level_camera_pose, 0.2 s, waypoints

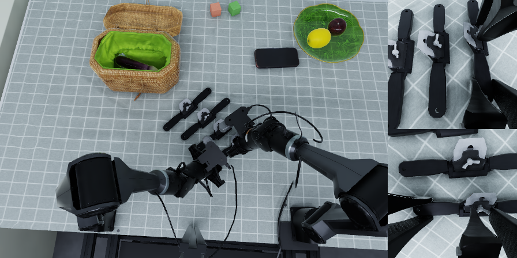R 152 843 223, -11 98 18, 81 -2 59, 22. L 78 862 173, 54 73 41, 61 0 -80, 24. Camera 878, 0 95 30, 100 0 0
R538711306489598518581498559022 L520715293554573541561500420024

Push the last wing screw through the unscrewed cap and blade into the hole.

R537711307489598518581498559017 L520715293554573542561500420001
